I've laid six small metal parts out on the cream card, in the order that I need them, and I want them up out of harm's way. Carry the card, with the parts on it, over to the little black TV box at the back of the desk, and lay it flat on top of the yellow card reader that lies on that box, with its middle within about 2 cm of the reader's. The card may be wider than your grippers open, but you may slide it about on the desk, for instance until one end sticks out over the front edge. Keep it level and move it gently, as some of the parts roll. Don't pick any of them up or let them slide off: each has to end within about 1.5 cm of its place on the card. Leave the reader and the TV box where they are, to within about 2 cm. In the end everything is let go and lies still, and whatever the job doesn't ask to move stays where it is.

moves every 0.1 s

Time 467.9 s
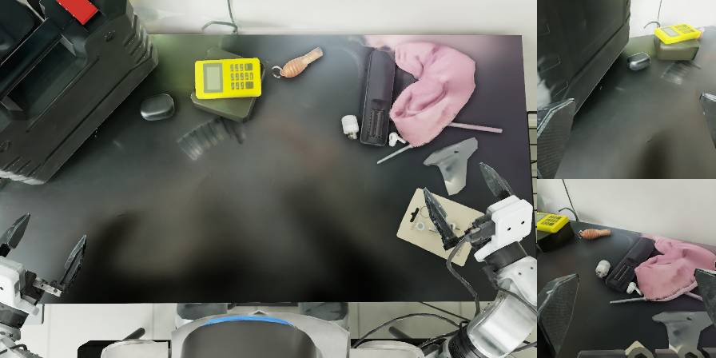C583 R567681270460529587592505540083e562687199 L428683253535527590594496465082e445691188

R501502499499498499500
R503505499497497497500
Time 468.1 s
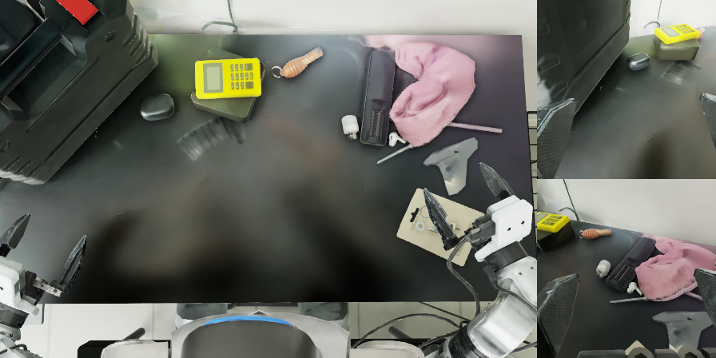C583 R567681270459530586591505541083e562686199 L428683253535527590594496465082e445691188

R509515497491490492483
R514523495486484487483
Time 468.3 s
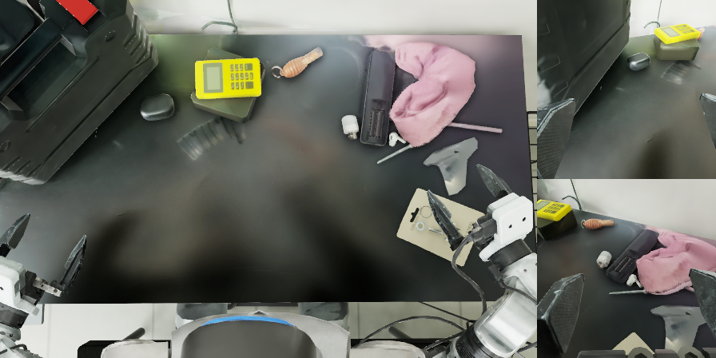C583 R568684269455537582588503547071e565684199 L428683253535527590594496465082e445691188

R520531493481479482475
R521536491478476481483
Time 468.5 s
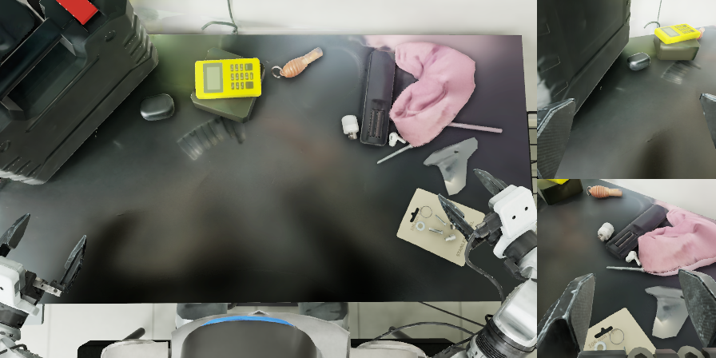C583 R572689268450551570581500559055e571678201 L428683253535527590594496465082e445691188

R522538491477475481476e528462516
R522538491478475480484e523463523
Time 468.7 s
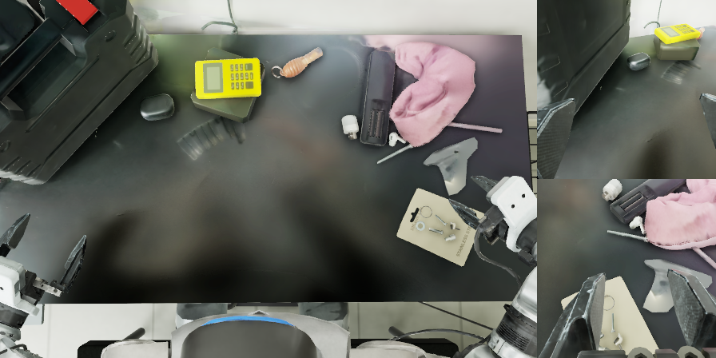C583 R576696266448567553571500571040e576672204 L428683253535527590594496465082e445691188

R520540491478475481477
R518540492478475482485
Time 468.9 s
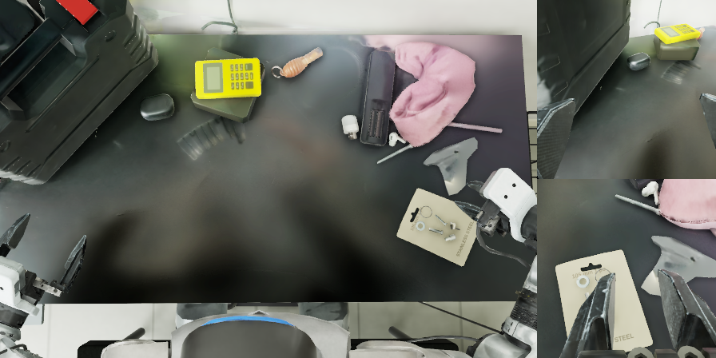C583 R578700265448575540562501579029e578668208 L428683253535527590594496465082e445691188

R518540492479477481484
R517541490479479481491
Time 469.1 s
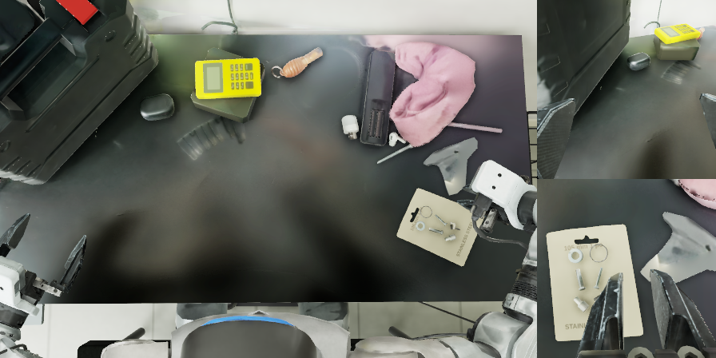C583 R580709265453586518547507588015e578666217 L428683253535527590594496465082e445691188

R512530492485485486494e497492527
R509520494490491491500
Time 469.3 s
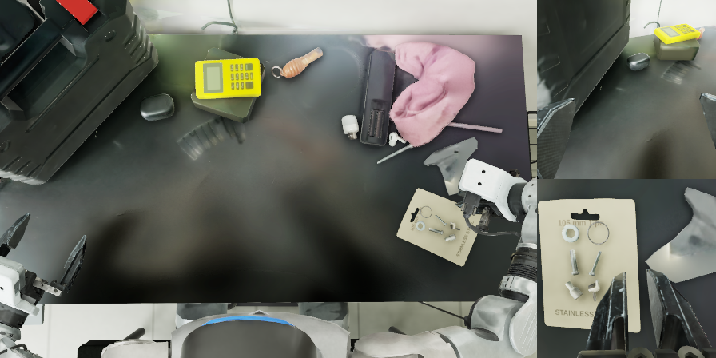C583 R582714263459591505538512592012e578666222 L428683253535527590594496465082e445691188

R506509497495497496500
R503501502
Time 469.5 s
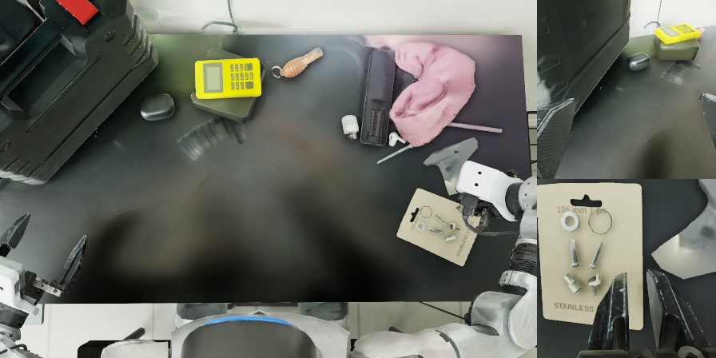C583 R583716263460592502537514592012e577665223 L428683253535527590594496465082e445691188

R502499502
R501497503
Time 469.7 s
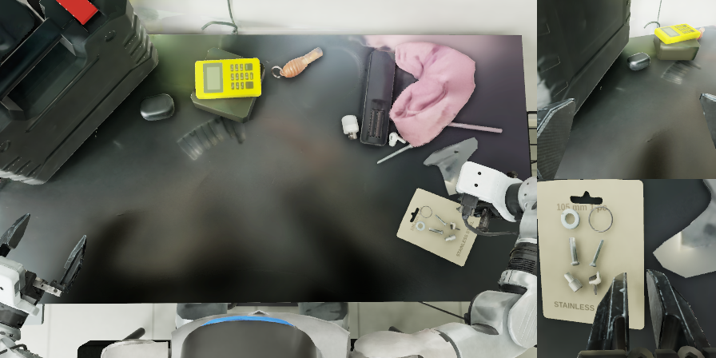C583 R583716262461592501537515592012e577665223 L428683253535527590594496465082e445691188

R501496504
R501496504
R501497504
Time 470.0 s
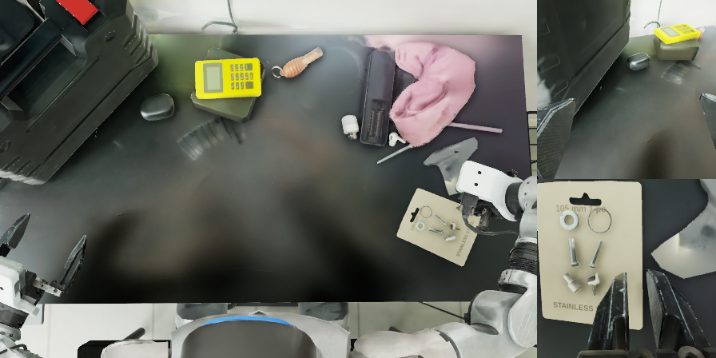C583 R583716263461592501537515592012e577665223 L428683253535527590594496465082e445691188

R501498502
R501498501
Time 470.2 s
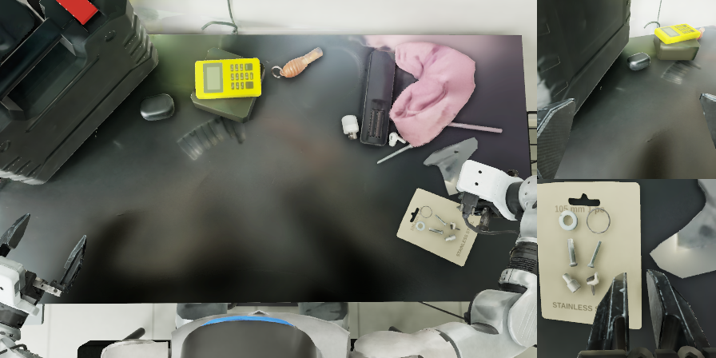C583 R583716263461592502537514592012e577665224 L428683253535527590594496465082e445691188

R501498501
hold
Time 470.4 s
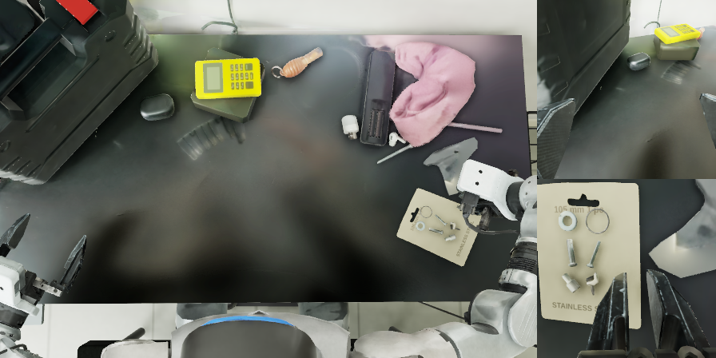C583 R583716263461592502537514592012e577665224 L428683253535527590594496465082e445691188

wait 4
R500503501501498500500
R500506501500496500500
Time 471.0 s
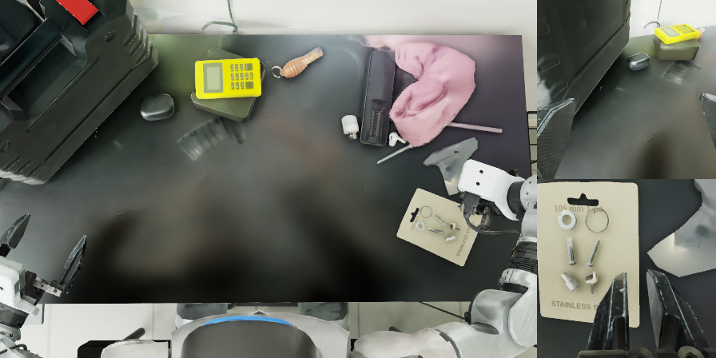C583 R583715264461592503536513592012e577665224 L428683253535527590594496465082e445691188

R500510500500496499500
R499515497498497499500
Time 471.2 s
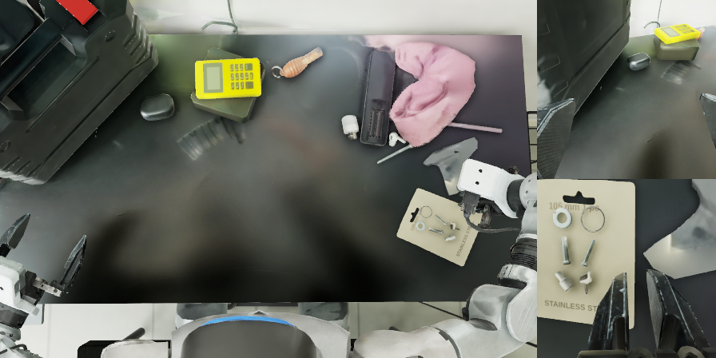C583 R583717264461592502534512593012e577665225 L428683253535527590594496465082e445691188

R499513497
R499511498e499498505
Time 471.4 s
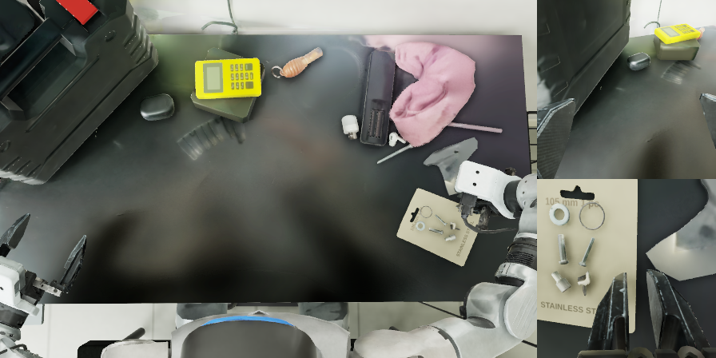C583 R583718264462592501533513593012e576666226 L428683253535527590594496465082e445691188

R499508499e500496504
R498505499
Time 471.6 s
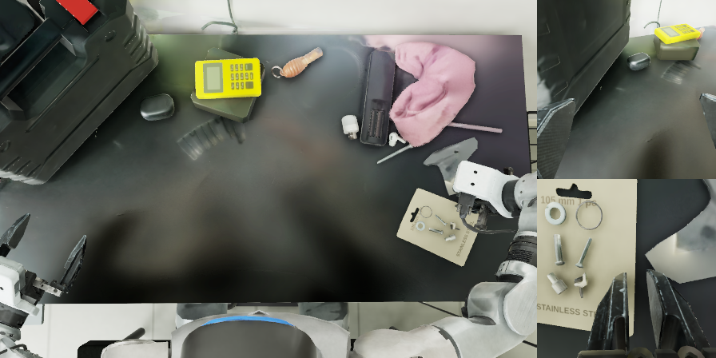C583 R583719264462592501533513593012e576665227 L428683253535527590594496465082e445691188

R499504498
R500502499
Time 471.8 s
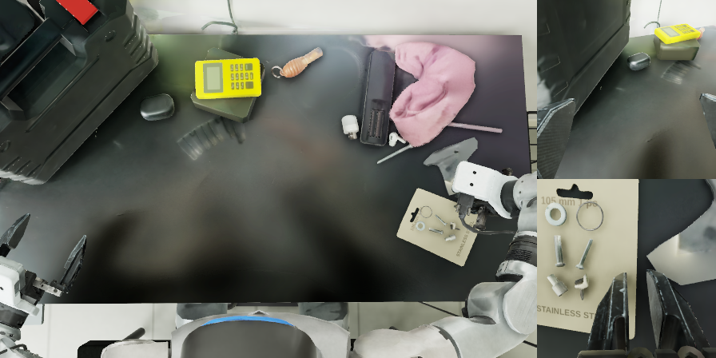C583 R583720264461592501533513593012e576665227 L428683253535527590594496465082e445691188

R500502499
R500502499
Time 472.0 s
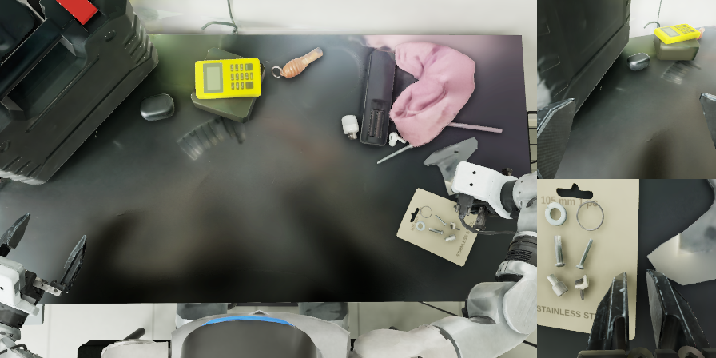C583 R583720263461592500533513593012e576665227 L428683253535527590594496465082e445691188

hold
R500502499
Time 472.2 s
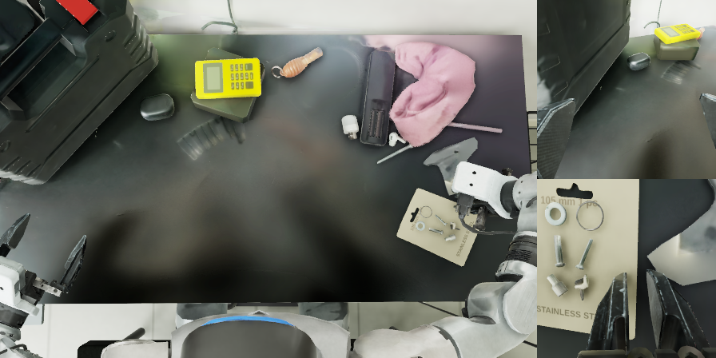C583 R583720263461592500533513593012e576665227 L428683253535527590594496465082e445691188

R500502499
R500503499
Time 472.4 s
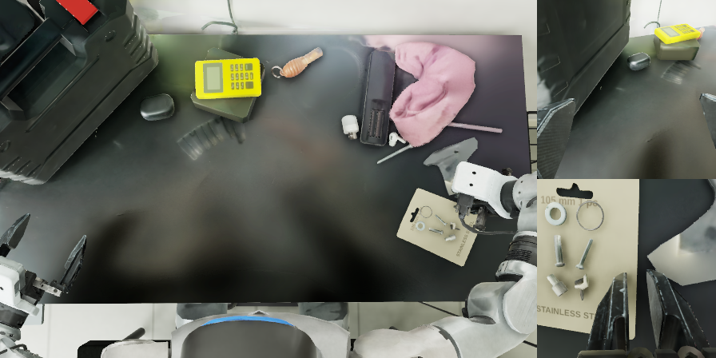C583 R583720263461592500533513594012e576665227 L428683253535527590594496465082e445691188

R500503500
R500502500
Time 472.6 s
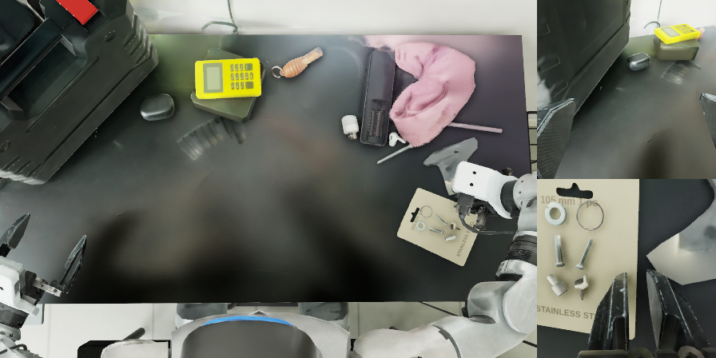C583 R583720264462592501533513593012e576665227 L428683253535527590594496465082e445691188

R499502499
R499502499
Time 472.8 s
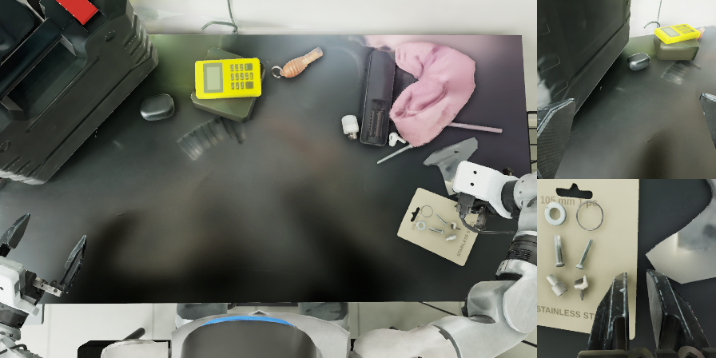C583 R583720264462592501533513593012e576665227 L428683253535527590594496465082e445691188

R499502499
R499502499
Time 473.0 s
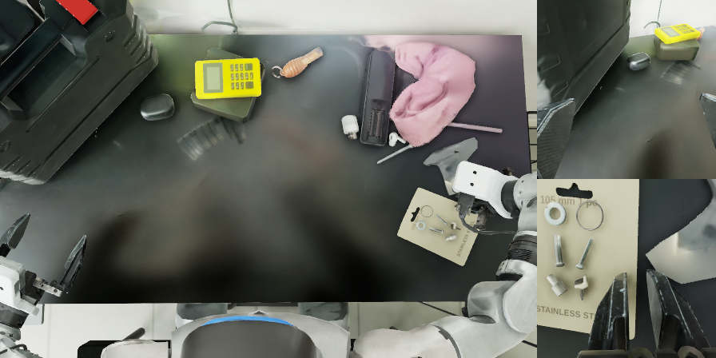C583 R583720264462592501533513593012e576665227 L428683253535527590594496465082e445691188

R499502499
R499502499
R498501497
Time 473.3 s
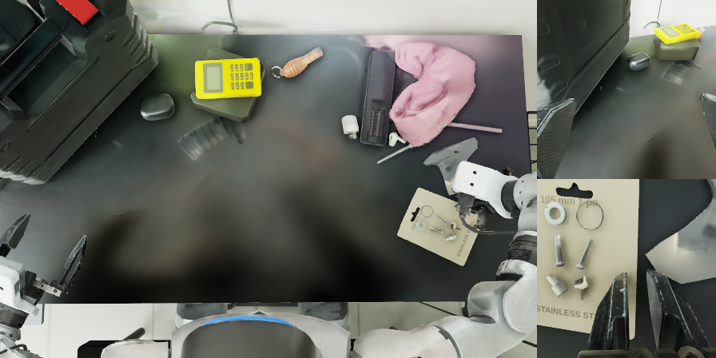C583 R583720264462592501533513593012e576665227 L428683253535527590594496465082e445691188

R497500495
R496500493500500501500
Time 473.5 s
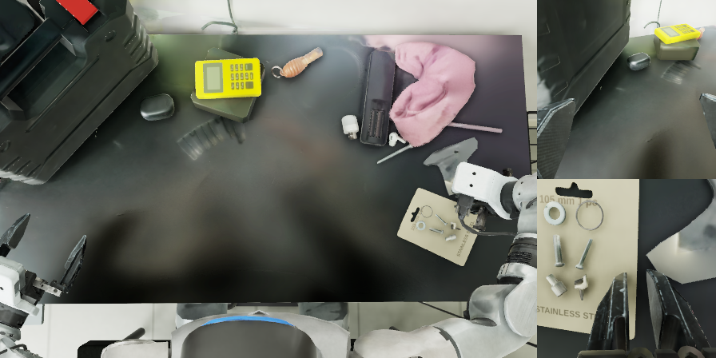C583 R583720263462593502533512593012e577665225 L428683253535527590594496465082e445691188

R496500492
R497500493500501503500
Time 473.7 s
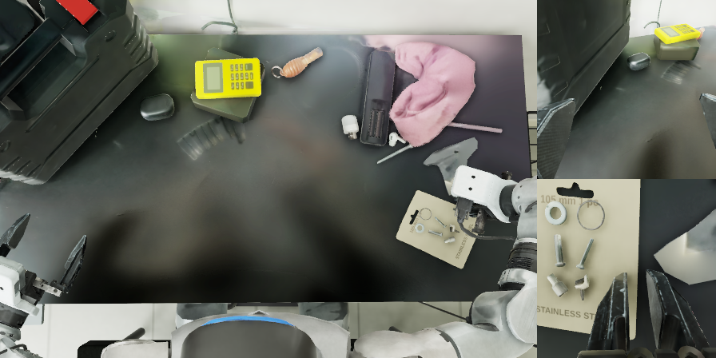C583 R583720262462592502533512594012e577664224 L428683253535527590594496465082e445691188

R497500493500501503500
R497500492500502503500e505492493
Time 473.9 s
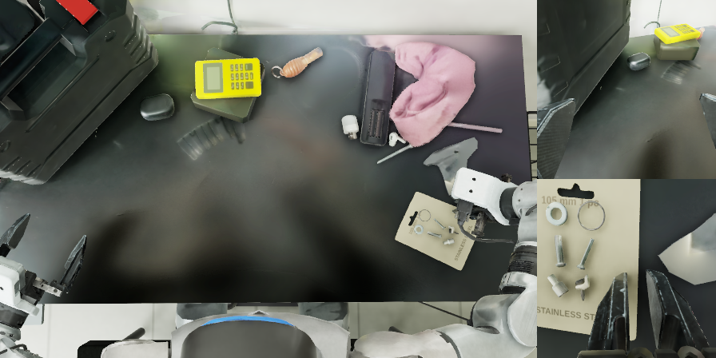C583 R582720261460592503534512593012e578664222 L428683253535527590594496465082e445691188

R497500492500502502500e505490492
R495501492499503503500
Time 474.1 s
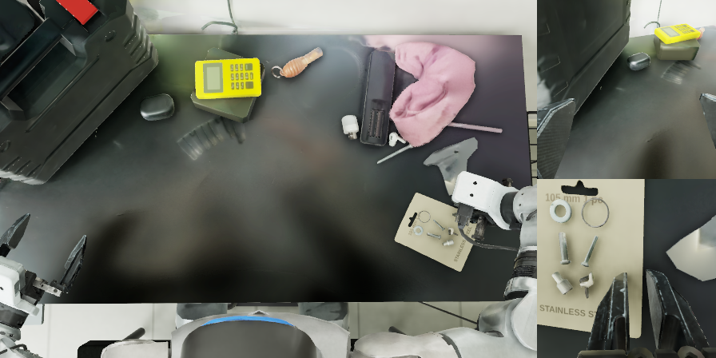C583 R582720260460592503535512593012e579662221 L428683253535527590594496465082e445691188

R495500494500503504500
R496500493500503503500
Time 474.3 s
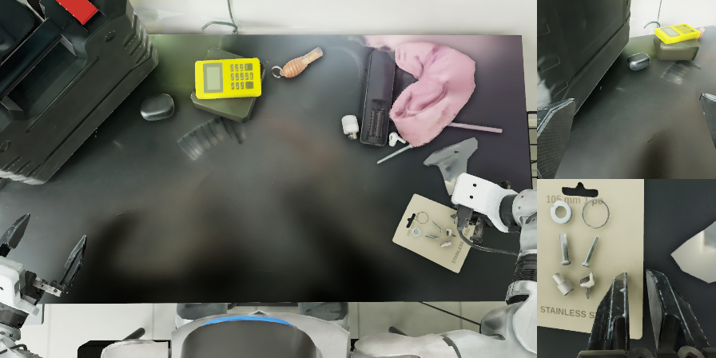C583 R581720259458591505537512592012e579662220 L428683253535527590594496465082e445691188

R496500493500503503500
R497500493500503502500
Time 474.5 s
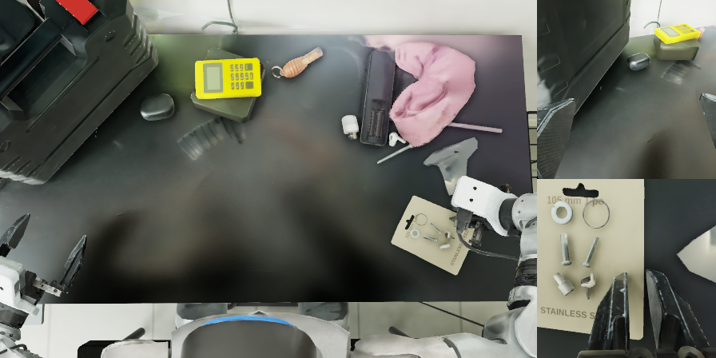C583 R581720258458590505538512592012e580661219 L428683253535527590594496465082e445691188

R497500493500503502500
R497500492500502502500
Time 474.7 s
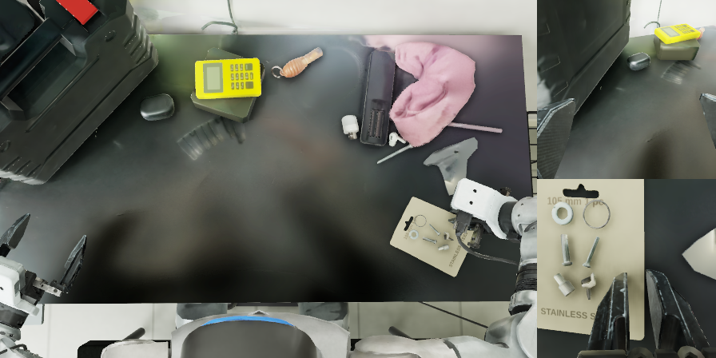C583 R581720258457590507539512591012e580661217 L428683253535527590594496465082e445691188

R497500492500502502500
R497500493500503502500
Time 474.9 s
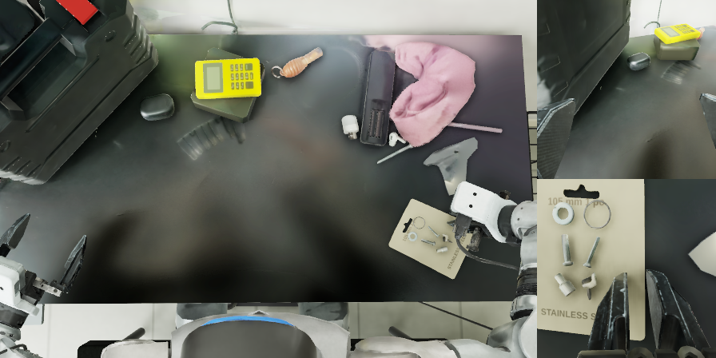C583 R580720257456590508540512591012e580660216 L428683253535527590594496465082e445691188

R497500493499503502500e502492496
R498500494499502502500e502493498
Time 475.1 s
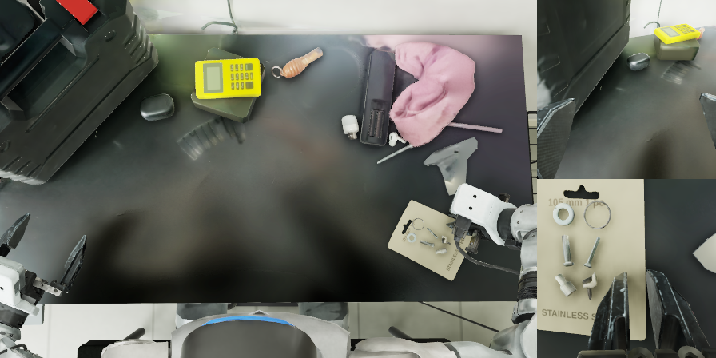C583 R580720255456589509542512590012e581659215 L428684253535527590594496465082e445691188

R499500495
R500500498
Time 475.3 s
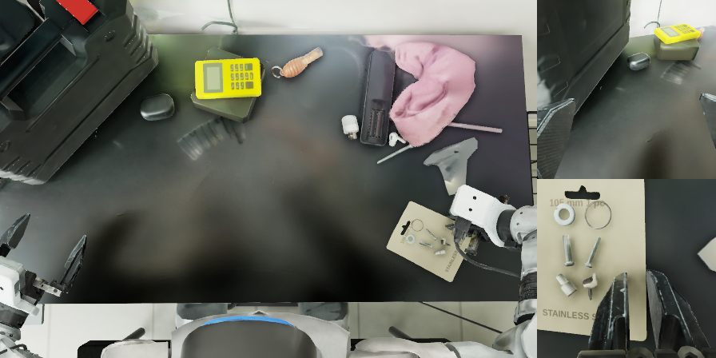C583 R579720255455589509542512590012e581658215 L428684253535527590594496465082e445691188

R501500498
R501500498
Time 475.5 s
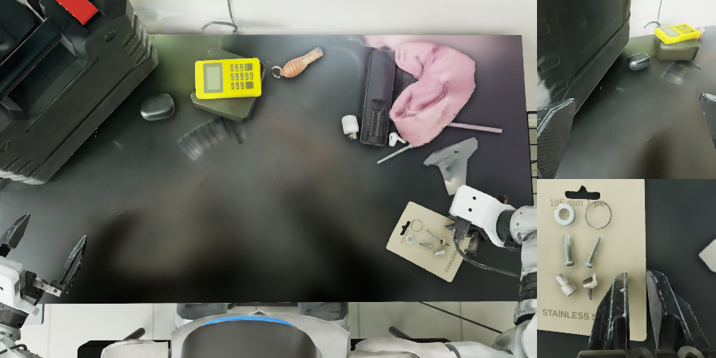C583 R579720255455589509542512590012e581658215 L428684253535527590594496465082e445691188

hold
hold
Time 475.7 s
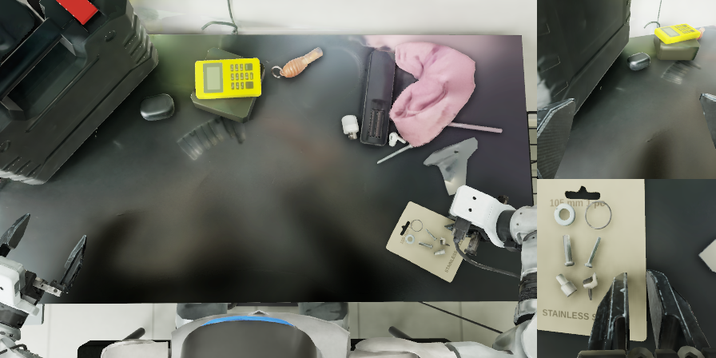C583 R579720255454589509542513590012e581658215 L428684253535527590594496465082e445691188

hold
R500500497
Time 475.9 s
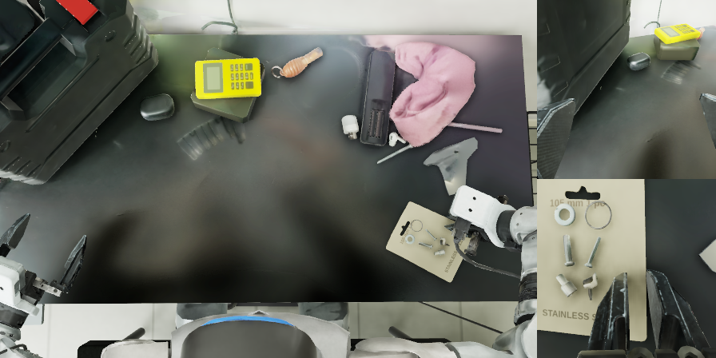C583 R579720255454588509542513590012e581658215 L428684253535527590594496465082e445691188

R499499495
R499499494
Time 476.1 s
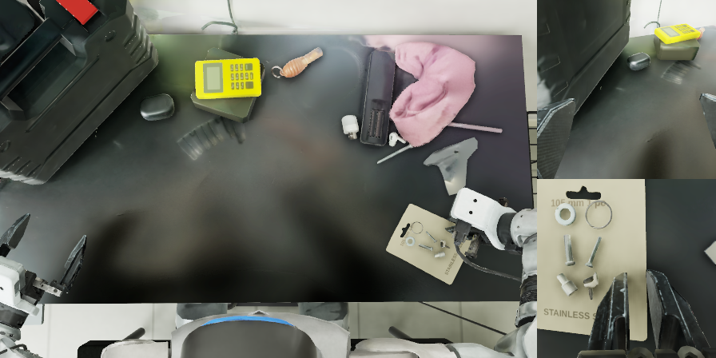C583 R579720253454589508542513590012e581658214 L428684253535527590594496465082e445691188

R498500496
R497500497501500501500
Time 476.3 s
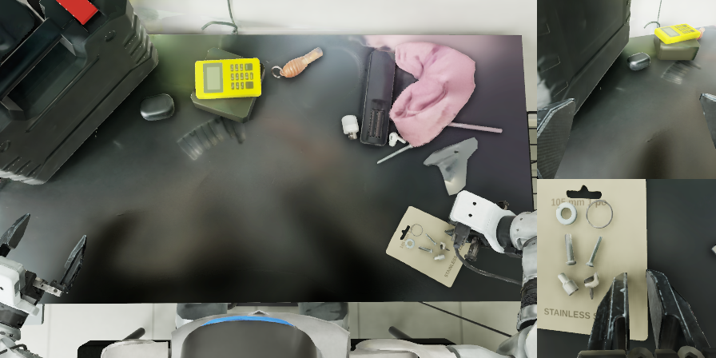C583 R579720253454589508542513590012e581657213 L428684253535527590594496465082e445691188

R497500496
R496500495501500502500
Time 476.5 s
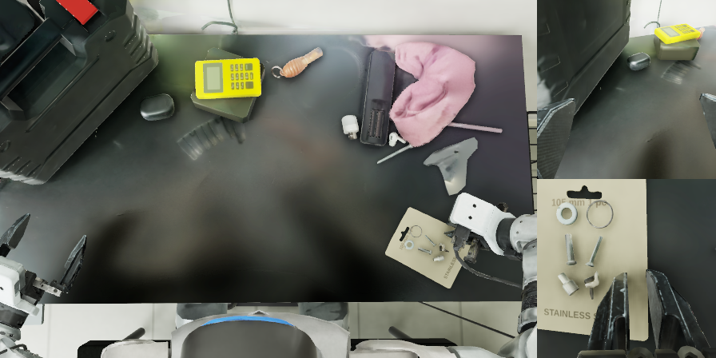C583 R578720252454588509542513590012e581657212 L428684253535527590594496465082e445691188

R496500495501501502500
R496499496501502503500
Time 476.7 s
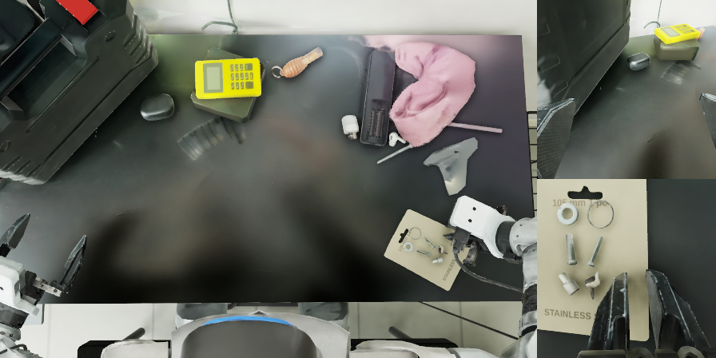C583 R578720251453588510543513589012e581656211 L428684253535527590594496465082e445691188

R496499496501502503500
R496500496502502502500
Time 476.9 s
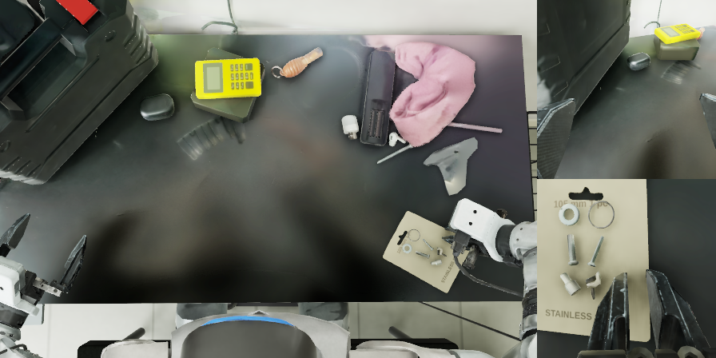C583 R578720250452587510544514589012e581656211 L428684253535527590594496465082e445691188

R496500496502502502500
R496499496501503502500
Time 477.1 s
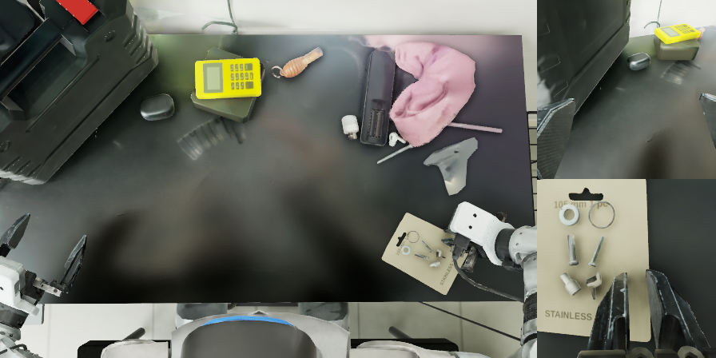C583 R577720249451586512545513588012e582655209 L428684253535527590594496465082e445691188

R496499497501503502500
R496500496501503501500
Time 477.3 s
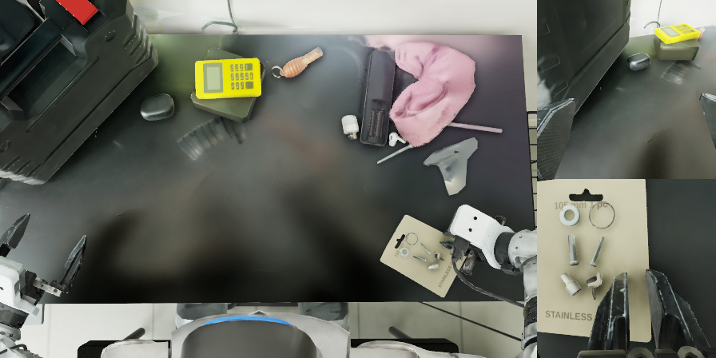C583 R576720248450586513547513587012e582654208 L428684253535527590594496465082e445691188

R497500497
R496499496501502501500
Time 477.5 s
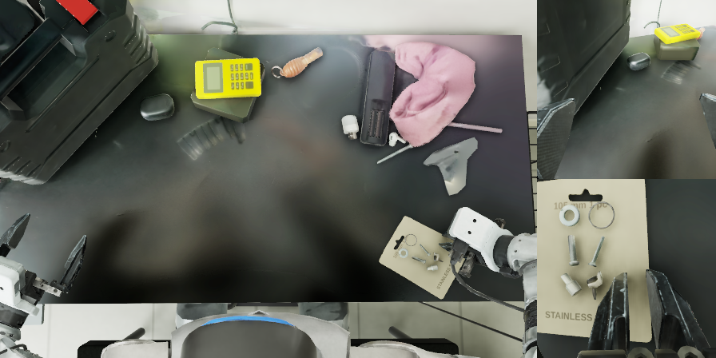C583 R576720247450586514548513587012e582654208 L428684253535527590594496465082e445691188

R496500496501503502500
R496499496501503502500
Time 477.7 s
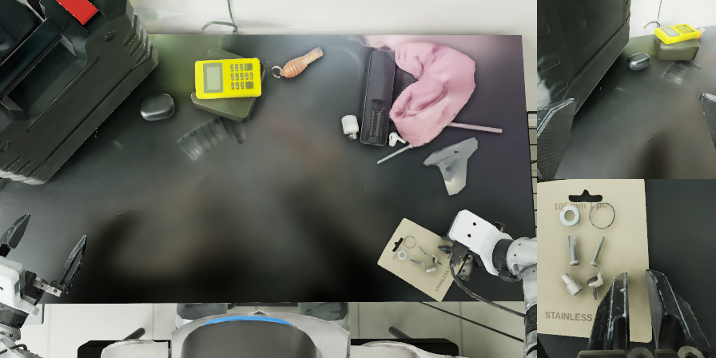C583 R576720246450585515549513586012e582653207 L428684253535527590594496465082e445691188

R497499497502503502500
R496499497502502502500
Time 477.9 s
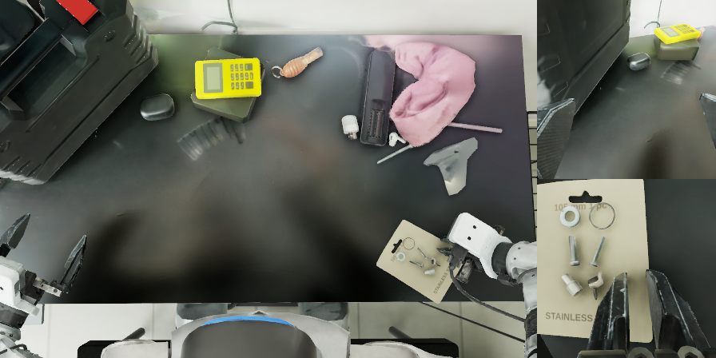C583 R575720245449584517551513585012e582652206 L428684253535527590594496465082e445691188

R496499497502503501500
R496500497501503501500
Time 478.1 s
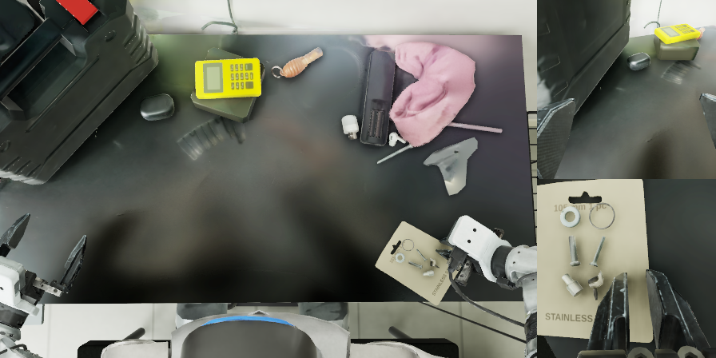C583 R575720244449584519552513584012e582652205 L428684253535527590594496465082e445691188

R496499497501503501500
R496499497501503502500
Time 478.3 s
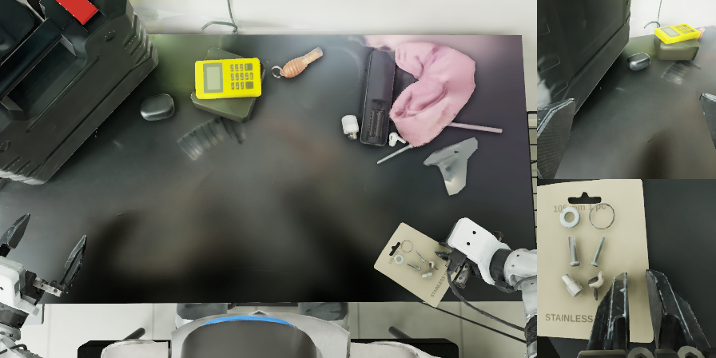C583 R574720244449584520554513583012e582651204 L428684253535527590594496465082e445691188

R496499497502503502500
R496499497502503501500
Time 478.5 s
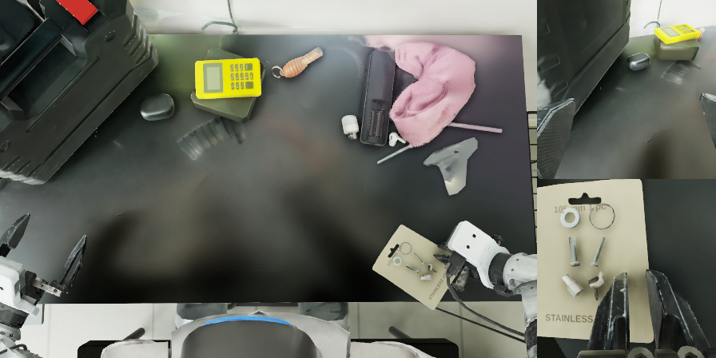C583 R574720243449583521555513582012e582650204 L428684253535527590594496465082e445691188

R496499497502503501500
R496499497501503501500
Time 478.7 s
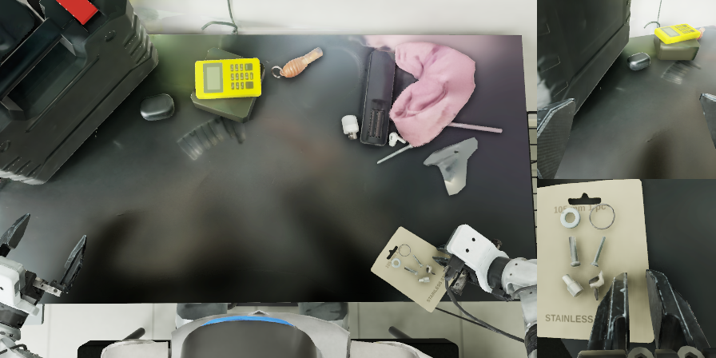C583 R573720242449583522557513581012e582649203 L428684253535527590594496465082e445691188

R496499498502503502500
R496499498502503502500
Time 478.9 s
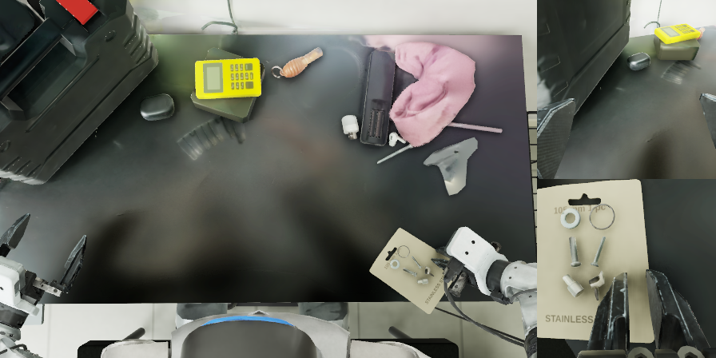C583 R573720241449583523558513580012e581649202 L428684253535527590594496465082e445691188

R496499497502503502500
R495499498502503502500
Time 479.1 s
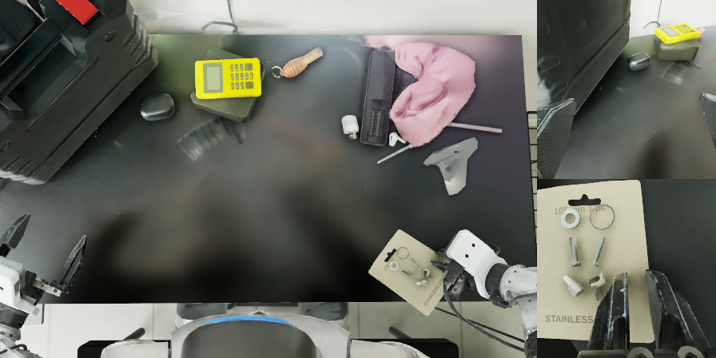C583 R572720240448582525560513579012e581648202 L428684253535527590594496465082e445691188

R495499498502503502500
R496500498502504501500
